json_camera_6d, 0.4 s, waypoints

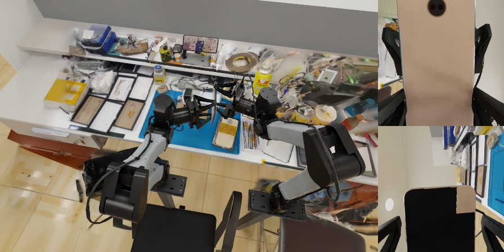R 103 -112 773, -90 -36 24, 0 55 84, 97. L 82 -59 740, 97 -20 13, 0 -54 -84, 75. Camera 838, 0 -53 -85
{"right": {"position": [0.103, -0.112, 0.773], "rotation": [0.436, -0.752, 0.494, 0.000, 0.549, 0.836], "gripper": 0.097}, "left": {"position": [0.082, -0.059, 0.740], "rotation": [-0.245, -0.818, 0.521, 0.003, -0.538, -0.843], "gripper": 0.075}}

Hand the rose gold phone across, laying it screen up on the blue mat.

{"right": {"position": [0.103, -0.113, 0.773], "rotation": [0.436, -0.753, 0.493, -0.001, 0.547, 0.837], "gripper": 0.060}, "left": {"position": [0.081, -0.059, 0.740], "rotation": [-0.245, -0.818, 0.521, 0.004, -0.538, -0.843], "gripper": 0.060}}
